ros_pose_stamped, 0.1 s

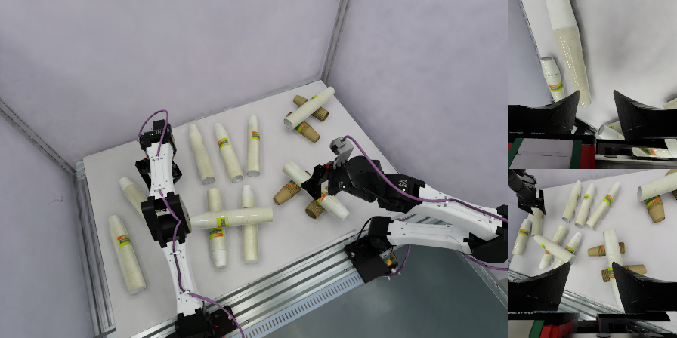R 218 -165 221, 84 30 -45, 19 -94 -28, 85. L 475 277 81, 14 41 -90, 22 -90 -38, 70. Camera -98 181 1002, 47 -22 -86, -43 -90 0
right_pose: {position: {x: 0.2181, y: -0.1655, z: 0.2215}, orientation: {x: -0.851, y: -0.010, z: -0.497, w: 0.170}}
right_gripper: {position: 0.0854}
left_pose: {position: {x: 0.4748, y: 0.2766, z: 0.0811}, orientation: {x: -0.970, y: -0.092, z: -0.093, w: 0.204}}
left_gripper: {position: 0.0700}

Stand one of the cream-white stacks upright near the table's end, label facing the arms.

right_pose: {position: {x: 0.2181, y: -0.1655, z: 0.2217}, orientation: {x: -0.851, y: -0.010, z: -0.498, w: 0.170}}
left_pose: {position: {x: 0.4688, y: 0.2963, z: 0.0807}, orientation: {x: -0.993, y: -0.105, z: -0.056, w: -0.002}}
left_gripper: {position: 0.0799}
